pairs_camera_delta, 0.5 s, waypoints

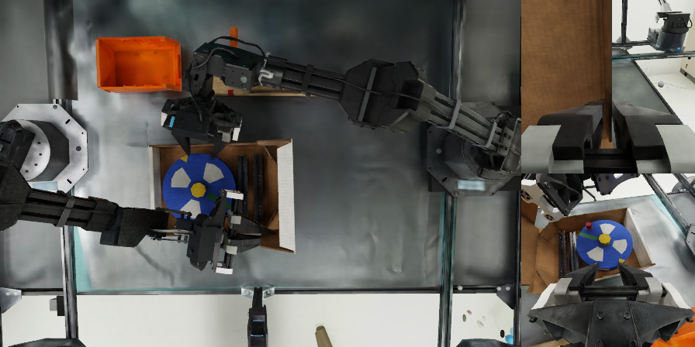R -124 -48 797, -16 73 66, -98 -19 -3, 44. L 12 117 737, 97 13 21, -14 99 5, 3. Camera 864, 1 3 -100

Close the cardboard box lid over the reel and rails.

R: position x=+3 y=-2 z=+11 rotation rx=+0.6 ry=+1.8 rz=+0.3 grip=+1 | L: position x=+0 y=+0 z=+3 rotation rx=+0.4 ry=-0.5 rz=+0.2 grip=-2
